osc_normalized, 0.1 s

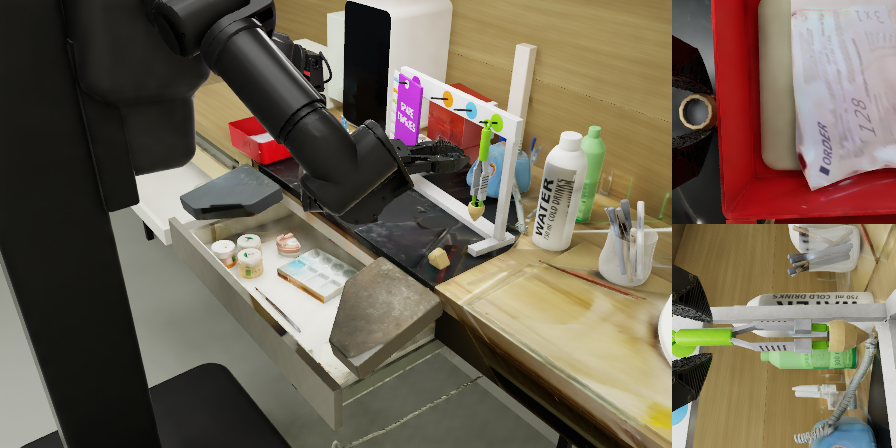R 473 -298 207, 92 -39 -1, 39 92 1, 29. L 456 229 17, 0 0 -100, 100 -1 0, 33. Camera -380 -1075 737, 49 70 -52, 81 -58 -1

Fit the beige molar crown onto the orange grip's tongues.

[0.000, 0.000, 0.000, 0.000, 0.000, 0.000, 0.37, -0.039, -0.006, 0.047, -0.017, -0.004, -0.027, 1.00]
